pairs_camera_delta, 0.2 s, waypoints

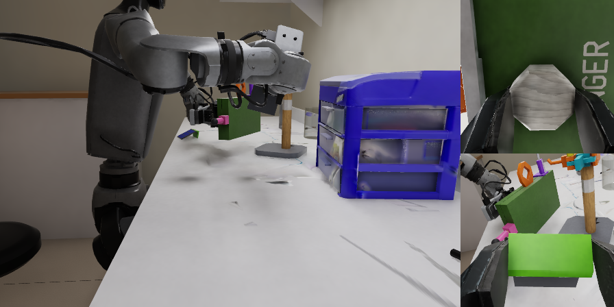R 81 -144 688, -4 -12 99, 97 24 7, 54. L 3 -110 1003, 67 12 -74, 3 98 19, 38. Camera 208, 0 -98 -21

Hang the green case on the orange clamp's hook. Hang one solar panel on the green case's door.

R: position x=+1 y=-11 z=+3 rotation rx=+2.6 ry=+0.0 rz=+1.6 grip=-41 | L: position x=+16 y=-12 z=+13 rotation rx=+0.6 ry=-2.6 rz=+0.1 grip=-38
